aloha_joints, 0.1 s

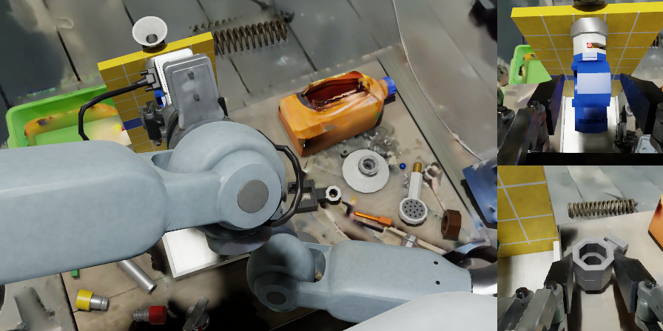R joints -51 60 -29 106 51 -6 70, 492 -129 41, 85 -18 -49, -20 -98 0, 34. L joints -56 -72 80 -120 -156 -14 -78, 474 -23 328, 70 -1 -71, -5 -100 -5, 50. Camera 100 30 984, 35 -15 -92, -39 -92 0
[-0.975, -1.256, 1.390, -2.099, -2.717, -0.240, -1.355, 0.49, -0.895, 1.052, -0.499, 1.848, 0.890, -0.106, 1.219, 0.33]

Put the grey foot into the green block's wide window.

[-0.975, -1.256, 1.390, -2.099, -2.717, -0.240, -1.355, 0.49, -0.890, 1.043, -0.488, 1.892, 0.906, -0.139, 1.244, 0.00]
